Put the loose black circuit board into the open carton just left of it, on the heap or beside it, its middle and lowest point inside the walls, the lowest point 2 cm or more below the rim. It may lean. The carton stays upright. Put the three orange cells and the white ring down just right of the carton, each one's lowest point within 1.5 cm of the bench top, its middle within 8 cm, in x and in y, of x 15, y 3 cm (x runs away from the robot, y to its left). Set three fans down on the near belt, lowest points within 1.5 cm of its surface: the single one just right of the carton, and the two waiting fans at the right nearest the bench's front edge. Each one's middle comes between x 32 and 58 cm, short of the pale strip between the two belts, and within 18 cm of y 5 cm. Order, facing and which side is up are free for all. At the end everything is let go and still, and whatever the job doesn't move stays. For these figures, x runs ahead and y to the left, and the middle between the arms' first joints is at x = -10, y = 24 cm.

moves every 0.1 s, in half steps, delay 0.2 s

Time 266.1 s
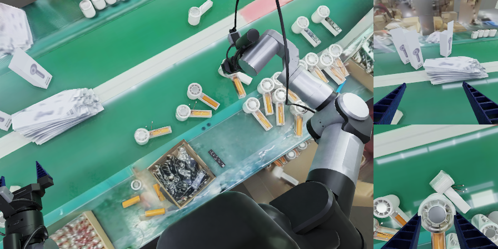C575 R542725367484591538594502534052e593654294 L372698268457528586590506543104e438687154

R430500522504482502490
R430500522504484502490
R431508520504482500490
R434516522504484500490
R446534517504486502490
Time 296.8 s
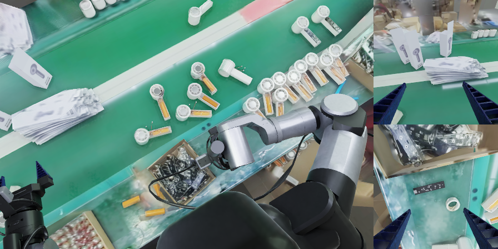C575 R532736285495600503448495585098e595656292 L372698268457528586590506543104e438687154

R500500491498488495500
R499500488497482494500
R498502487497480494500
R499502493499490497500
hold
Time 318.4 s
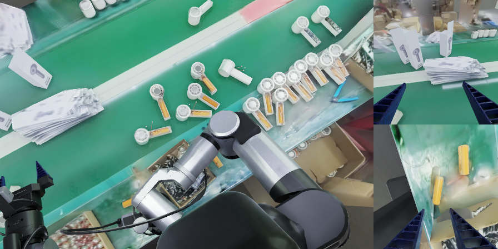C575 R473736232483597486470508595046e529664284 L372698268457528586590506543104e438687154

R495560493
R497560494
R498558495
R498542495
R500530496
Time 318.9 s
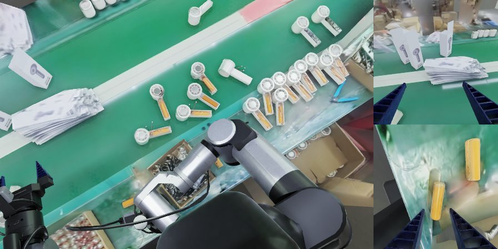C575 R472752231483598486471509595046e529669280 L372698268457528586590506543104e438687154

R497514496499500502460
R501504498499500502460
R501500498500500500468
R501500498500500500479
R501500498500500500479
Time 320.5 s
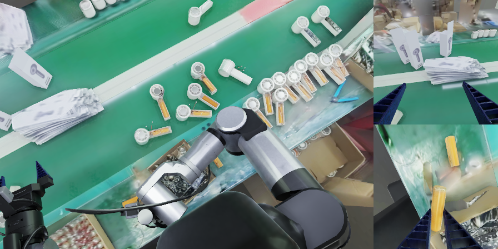C575 R478731238482598489484509598022e533662288 L372698268457528586590506543104e438687154

hold
hold
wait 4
R516498522499504502490
R530496543500506500490
R539498554500508500490
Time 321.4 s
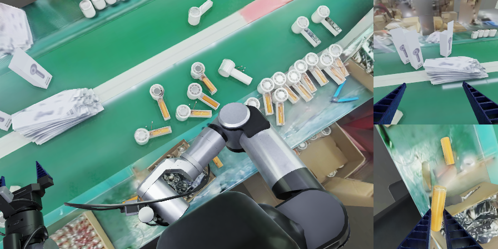C575 R478729240481598488485509599022e536660291 L372698268457528586590506543104e438687154

R540496553500508500490
R541496555500510500490
R537496553499510502490
R539498554500510500490
R540496553500508500490
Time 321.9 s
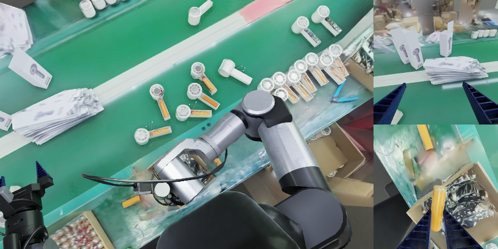C575 R488728255480598491493508599022e551657297 L372698268457528586590506543104e438687154

R539496554499508502490
R539496554500510500490
R539496554500510500490e564492502
R539496554499510502490e566492499
R541498555500510500490
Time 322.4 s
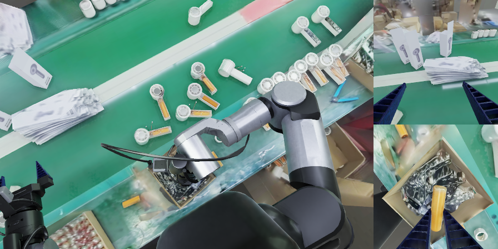C575 R498727270479598493501508600022e568653301 L372698268457528586590506543104e438687154

R539498554500510500490
R539500554499510502490
R540502557500510500490
R540510557500512500490
R538518556500512500490
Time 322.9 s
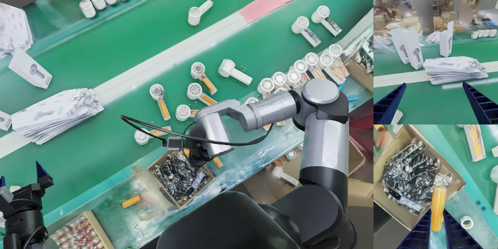C575 R509727285478597494509508599022e582649300 L372698268457528586590506543104e438687154

R536536548498510499490
R531546541500510500490
R525558529500510500490
R518566516498508499490
R512544504e503530490
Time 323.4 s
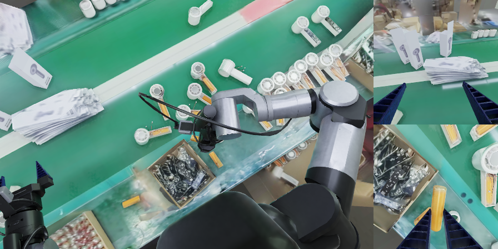C575 R516737297477597497518508598022e590649297 L372698268457528586590506543104e438687154

R510538503e501528489
R505540507500504500490
R507540504
R507528499
R504524500
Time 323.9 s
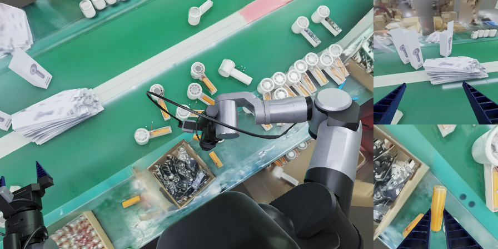C575 R518746299477597497521508597022e591654295 L372698268457528586590506543104e438687154

R504524500
R505522498
R504518497
R504516497
R504518497
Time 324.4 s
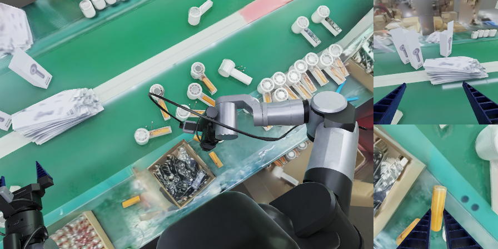C575 R518751299477597497521508597022e590657294 L372698268457528586590506543104e438687154

R504518497500502500490
R504514497
R504508497498502499518
R503504499498500499518
R501504498500500500514
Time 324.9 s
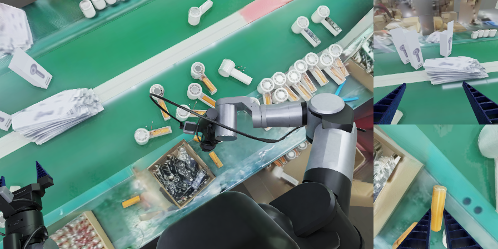C575 R518754299477597497522508597024e590658293 L372698268457528586590506543104e438687154

hold
R502502496
R503502495
R502502496
R504502497
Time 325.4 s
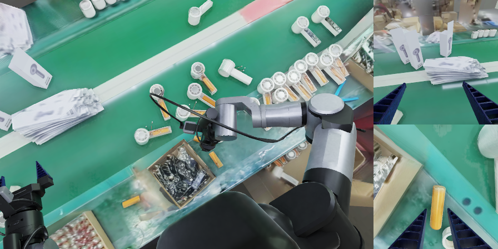C575 R518754299477597497522508597038e590658293 L372698268457528586590506543104e438687154

R504502497
R504502497
R504502497
R504502497
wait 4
R500476500
R498450499
R490432502
R486430497502496501500
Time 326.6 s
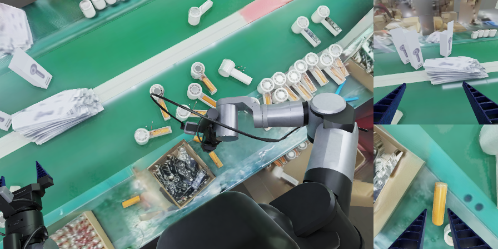C575 R519748298477597496523509597038e591655294 L372698268457528586590506543104e438687154

R479434489501494503500
R474438482501494503500
R464448474500492504500
R456458468500488504500
R448472461500488504500
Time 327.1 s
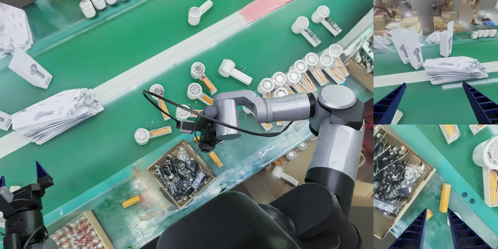C575 R514734295476597496518509598038e589651297 L372698268457528586590506543104e438687154

R445480458502486505500
R448490457502486505500e461530502
R449496455500486504500e458534498
R447498454499488506500
R447498459501488507500
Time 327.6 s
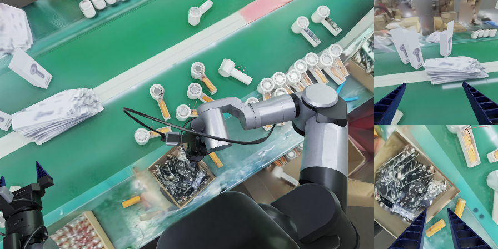C575 R501730283473596493506509599038e580655298 L372698268457528586590506543104e438687154

R450500458500488504500
R450500458500488504500
R450500458502488505505
R451500456503488504505
R449498455503488504500
